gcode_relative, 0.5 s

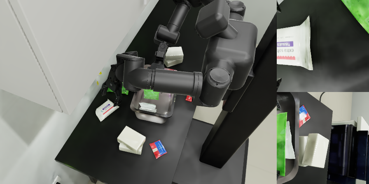R 276 95 179, -12 87 -48, 99 14 1, 93. L 501 174 61, 17 38 -91, -92 40 0, 100. Camera 59 803 1167, 23 -55 -80, -92 -39 1

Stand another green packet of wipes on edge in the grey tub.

T1 G91 G1 X1.0 Y4.3 Z-12.7 A0.0 B-0.1 C0.1 S66.7
T2 G91 G1 X1.5 Y0.9 Z-12.3 A2.1 B-0.7 C1.1 S100.3
